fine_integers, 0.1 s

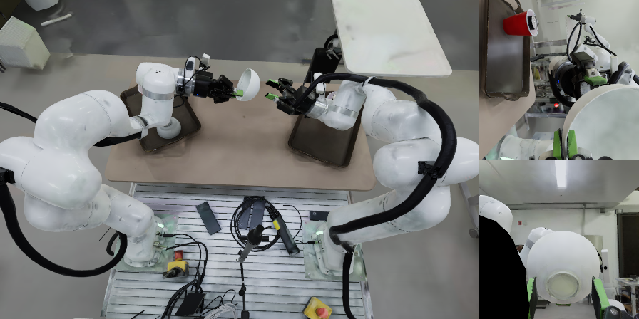R 418 -77 354, 0 91 42, 100 0 0, 57. L 414 29 323, 0 -97 -24, 0 -24 97, 5. Camera -208 14 1062, 44 0 -90, 4 -100 2
41776,-7680,35408,-8843,-8800,-13822,5657,41407,2900,32306,18092,33,-3,454

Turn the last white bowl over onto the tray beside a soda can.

41879,-7072,35322,-8818,-8805,-13854,5571,41714,2699,32898,17826,9,42,11
